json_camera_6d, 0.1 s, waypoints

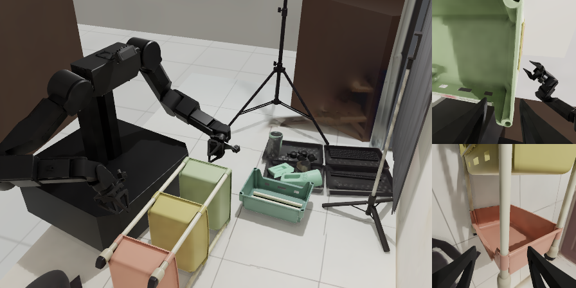R -338 237 1511, 48 82 32, 79 -23 -57, 61. L -26 60 1868, -39 65 -65, -7 -72 -69, 40. Base. Camera 1403, 0 -83 -56
{"right": {"position": [-0.338, 0.237, 1.511], "rotation": [0.396, -0.524, 0.754, 0.785, -0.232, -0.574], "gripper": 0.061}, "left": {"position": [-0.026, 0.060, 1.868], "rotation": [0.917, 0.228, -0.326, -0.066, -0.721, -0.690], "gripper": 0.040}, "base": [0.000, 0.000, 0.000]}

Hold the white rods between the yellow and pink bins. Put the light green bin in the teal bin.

{"right": {"position": [-0.324, 0.252, 1.512], "rotation": [0.399, -0.517, 0.757, 0.787, -0.231, -0.572], "gripper": 0.050}, "left": {"position": [-0.036, 0.072, 1.853], "rotation": [0.916, 0.230, -0.329, -0.069, -0.719, -0.692], "gripper": 0.032}, "base": [0.000, 0.000, 0.000]}
